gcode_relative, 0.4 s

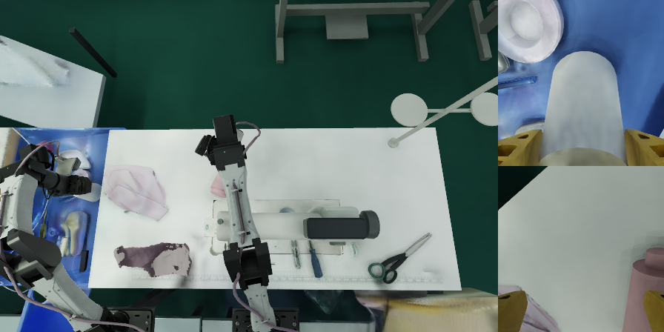R 519 -74 99, 22 37 -90, -40 -81 -43, 82. L 424 428 0, -7 -2 -100, 9 -100 1, 54. Camera 296 -202 928, 22 3 -98, 0 -100 -3

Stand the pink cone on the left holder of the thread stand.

T1 G91 G1 X-30.5 Y-14.0 Z14.0 A-10.0 B5.7 C2.6 S94.0
T2 G91 G1 X-2.3 Y-0.9 Z5.3 A-0.1 B0.1 C0.0 S73.7
